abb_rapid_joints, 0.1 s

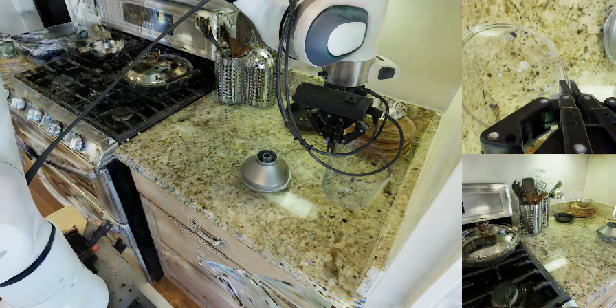R joints -13 14 -10 -114 -2 130 -22, 555 -244 151, 0 -8 -100, -1 100 -8, 4. Camera 30 -389 560, 58 49 -65, 65 -76 0
MoveAbsJ [-12.6,13.7,-10.3,-114.2,-2.0,130.1,-22.0], vmax, fine, tool0;
g_MoveTo 4.4;

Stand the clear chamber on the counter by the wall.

MoveAbsJ [-12.7,14.6,-10.2,-114.8,-1.9,131.7,-21.8], vmax, fine, tool0;
g_MoveTo 0.0;
